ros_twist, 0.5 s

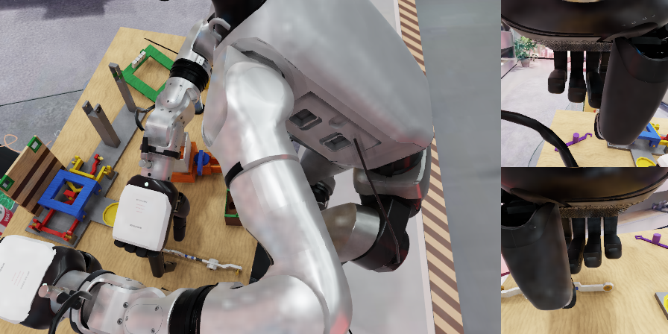R 117 189 216, -24 3 -97, 8 100 1, 36, tips 6 84 207, -10 171 199, -14 79 131, -32 79 122, -51 87 115. L 247 272 344, 10 -52 -85, -96 17 -21, 26, tips -57 -97 195, -70 -168 185, -50 -79 119, -66 -78 108, -83 -83 96. Camera -54 359 879, 8 -48 -87, -99 -17 0

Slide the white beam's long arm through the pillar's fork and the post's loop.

right_twist: {linear: {x: -0.002, y: 0.001, z: -0.025}, angular: {x: 0.00, y: 0.00, z: 0.00}}
right_gripper: {position: 0.033}
right_thumb: {thumb_x: 0.000, thumb_y: 0.000, thumb_z: 0.000}
right_index: {index_x: 0.000, index_y: 0.000, index_z: 0.000}
right_middle: {middle_x: 0.000, middle_y: 0.000, middle_z: 0.000}
right_ring: {ring_x: 0.000, ring_y: 0.000, ring_z: 0.000}
right_little: {little_x: 0.000, little_y: 0.000, little_z: 0.000}
left_twist: {linear: {x: 0.000, y: 0.000, z: 0.000}, angular: {x: 0.00, y: 0.00, z: 0.00}}
left_gripper: {position: 0.033}
left_thumb: {thumb_x: 0.000, thumb_y: 0.000, thumb_z: 0.000}
left_index: {index_x: 0.000, index_y: 0.000, index_z: 0.000}
left_middle: {middle_x: 0.000, middle_y: 0.000, middle_z: 0.000}
left_ring: {ring_x: 0.000, ring_y: 0.000, ring_z: 0.000}
left_little: {little_x: 0.000, little_y: 0.000, little_z: 0.000}
